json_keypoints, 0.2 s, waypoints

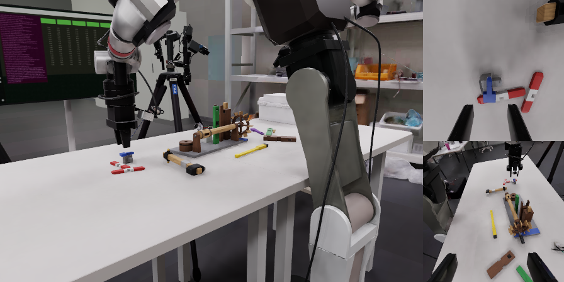R 202 -305 303, -10 84 -53, 99 1 -17, 86. L 336 345 70, -1 -1 -100, -99 12 1, 40. Camera -592 821 316, 72 -66 -24, -68 -74 0
{"right": {"points": [213.3, -406.4, 366.8, 149.3, -305.6, 312.3, 253.9, -305.0, 294.1]}, "left": {"points": [337.4, 345.3, 189.7, 306.6, 348.1, 69.9, 366.3, 341.1, 69.5]}}

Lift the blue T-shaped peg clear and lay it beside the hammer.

{"left": {"points": [338.7, 345.3, 190.0, 307.9, 348.4, 70.3, 367.0, 341.3, 69.7]}}
